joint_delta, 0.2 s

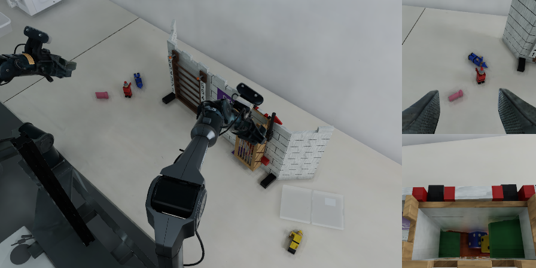R joints 29 102 -80 -27 43 45, 438 -151 206, 64 -3 -77, -4 -100 0, 84. L joints 14 32 -42 1 52 -1, 186 353 290, 78 23 -58, 28 -96 0, 55. Camera -108 -512 1010, 43 43 -79, 70 -71 -1

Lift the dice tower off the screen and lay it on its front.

R500494453519545465459 L500500500500500500501
